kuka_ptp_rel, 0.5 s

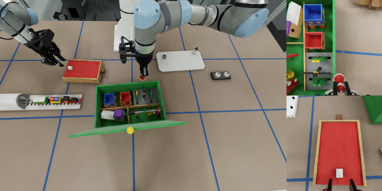R joints 37 -105 115 -40 121 -14, 307 -401 109, 2 34 -94, 100 -6 0, 37. L joints -33 -140 -97 -74 -112 21, 437 51 172, 0 0 -100, -100 -6 0, 18. Camera 804 7 707, -41 7 -91, 6 100 5

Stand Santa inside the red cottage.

R: GRIP(37.8)
L: PTP_REL {A1 -0.68, A2 -3.56, A3 4.99, A4 -1.21, A5 -0.44, A6 0.56}
L: GRIP(0.0)
